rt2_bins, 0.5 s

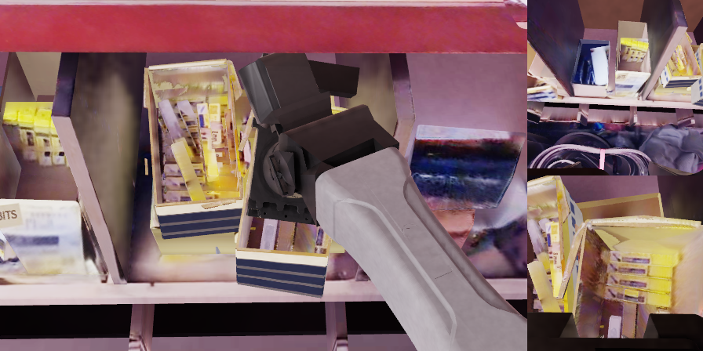R 552 -44 122, 51 8 -86, -12 -98 -16, 19. L 333 247 313, 73 0 -69, 0 -100 0, 73. Camera 153 0 829, 53 -4 -84, -7 -100 1

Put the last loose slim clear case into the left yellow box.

0 128 128 128 128 128 128 184 128 128 128 128 128 128 1
